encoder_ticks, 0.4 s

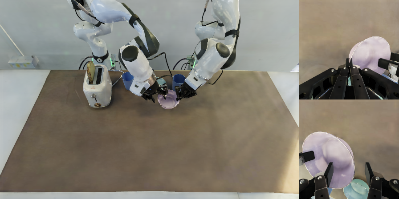R joints 19 17 15 -102 21 127 18, 529 22 163, -5 38 -92, 7 -92 -39, 58. L joints -18 3 -8 -121 -26 130 -11, 523 125 157, 3 -37 -93, 8 -92 37, 3. Camera 1047 -36 891, -58 1 -82, 0 100 1
2264,2245,2214,883,2284,3493,2251,58,1846,2081,1953,676,1757,3528,1919,3

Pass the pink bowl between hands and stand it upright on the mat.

2274,2247,2213,876,2271,3514,2265,58,1845,2073,1955,670,1756,3527,1919,0
